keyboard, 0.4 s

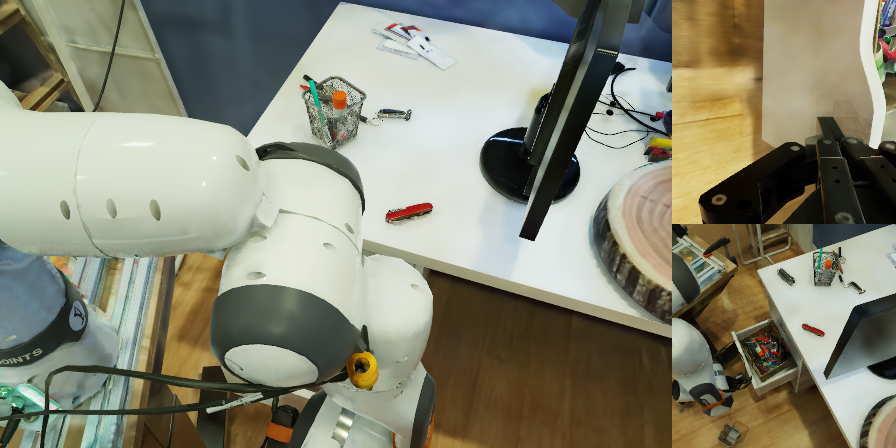R 11 1026 331, 14 81 57, 20 -59 78, 1. Camera 749, 0 78 62, 100 0 0

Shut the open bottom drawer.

> d15 w43 i2 x1
